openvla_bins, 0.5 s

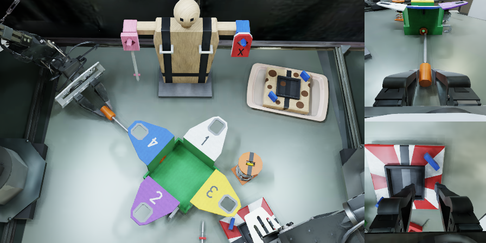R 184 278 715, 0 39 92, 47 81 -35, 30. L -206 -30 866, 69 72 7, -67 67 -31, 21. Camera 808, 0 -40 -92

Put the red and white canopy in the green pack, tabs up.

128 132 135 128 128 128 120 128 128 128 128 128 128 0
